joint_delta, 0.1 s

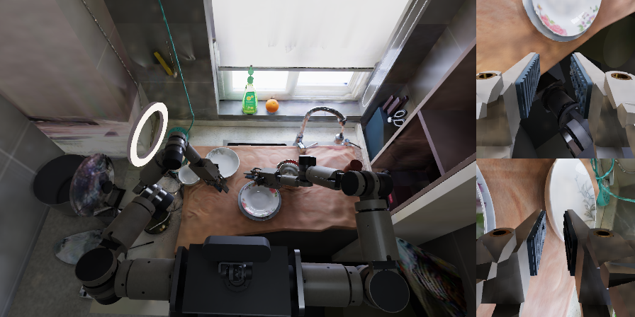R joints 12 94 112 67 -96 -26 -26, 487 -27 93, 38 73 -56, 54 32 78, 14. L joints -161 -108 130 -83 -71 114 -65, 350 73 234, -17 -43 -88, -31 -83 47, 25. Camera -86 -21 1238, 50 3 -87, 3 -100 -2

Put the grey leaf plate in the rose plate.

R466586556428575619567498 L500500500500500500500501
